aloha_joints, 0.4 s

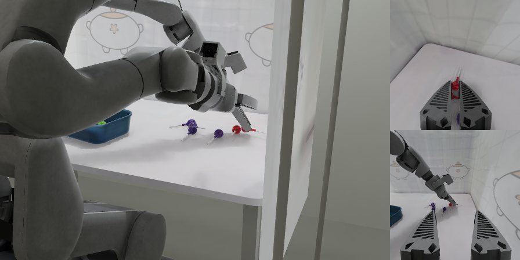R joints -144 5 9 -166 5 -24 7, 350 -262 166, 92 0 -38, -1 -100 -1, 119. L joints -11 -6 103 -48 -71 39 -21, 580 -255 36, 19 -52 -83, -96 -29 -3, 22. Camera -625 -529 454, 89 32 -33, 34 -94 0
[-0.184, -0.113, 1.793, -0.842, -1.240, 0.677, -0.360, 0.19, -2.506, 0.084, 0.152, -2.891, 0.082, -0.426, 0.130, 0.99]

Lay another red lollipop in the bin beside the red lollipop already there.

[-0.310, 0.025, 1.725, -1.082, -1.326, 0.802, -0.289, 0.11, -2.506, 0.084, 0.152, -2.891, 0.082, -0.426, 0.130, 0.99]
